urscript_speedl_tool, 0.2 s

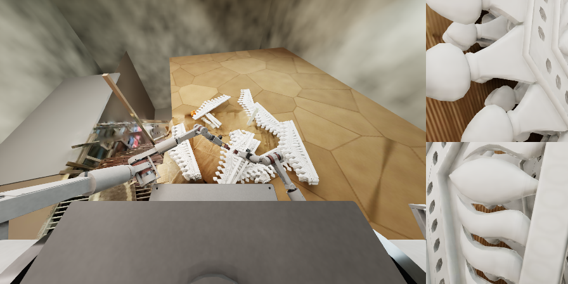R 188 779 442, -22 79 56, 86 43 -28, 78. L 95 781 509, 61 79 7, 64 -43 -63, 78. Base. Camera 948, 0 81 59, 100 0 0

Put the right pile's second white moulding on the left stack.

speedl(in_tool([0.002, -0.002, 0.000, 0.00, 0.00, 0.00]), a=5) # right
rq_move(0) # right
speedl(in_tool([0.001, 0.000, -0.003, 0.00, 0.00, 0.00]), a=5) # left
rq_move(0) # left
set_base([-0.026, 0.006, 0.10])
